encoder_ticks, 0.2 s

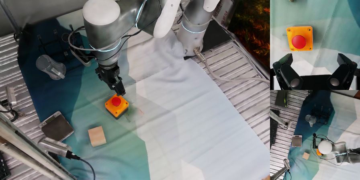R joints 13 -14 12 124 -5 48 11, 489 111 130, 0 0 -100, 29 -96 0, 92. Camera 642 560 998, -24 -40 -88, -88 47 3
2198,1886,2186,3463,1995,2595,2178,92

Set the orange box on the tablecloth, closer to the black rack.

2233,1843,2194,3458,1977,2628,2223,93
